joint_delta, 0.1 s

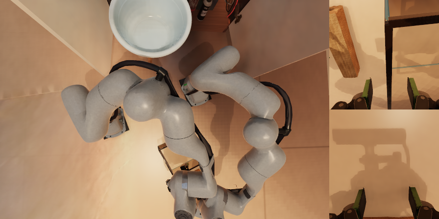R joints 19 -63 128 -87 55 121 -54, -650 -63 9, 1 -1 -100, -11 99 -1, 66. L joints 97 -56 103 -117 84 108 68, -491 -55 110, 4 -34 -94, 99 10 0, 55. Camera -109 41 962, 1 -10 -100, -35 -93 9

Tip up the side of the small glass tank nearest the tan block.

R506501497491499508510501 L501501499496499500500499
